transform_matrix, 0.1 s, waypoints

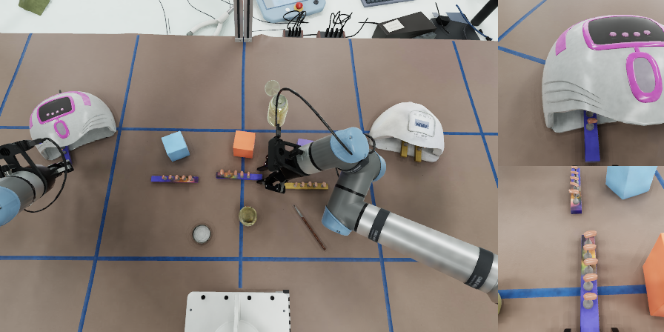R 442 -64 21, 3 60 -80, 100 -5 0, 38. L 450 517 63, 56 23 -80, 38 -93 0, 35. Camera 187 -15 796, 35 -2 -94, 0 -100 2
right matrix: 0.036 0.999 0.029 0.442 0.799 -0.046 0.599 -0.064 0.600 0.002 -0.800 0.021; gripper: 0.038
left matrix: 0.740 0.376 0.558 0.450 0.300 -0.927 0.226 0.517 0.602 0.001 -0.798 0.063; gripper: 0.035

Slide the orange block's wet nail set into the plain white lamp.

right matrix: 0.036 0.999 0.028 0.442 0.799 -0.046 0.600 -0.059 0.601 0.001 -0.799 0.016; gripper: 0.034
left matrix: 0.740 0.377 0.557 0.450 0.302 -0.926 0.226 0.516 0.602 0.001 -0.799 0.063; gripper: 0.034
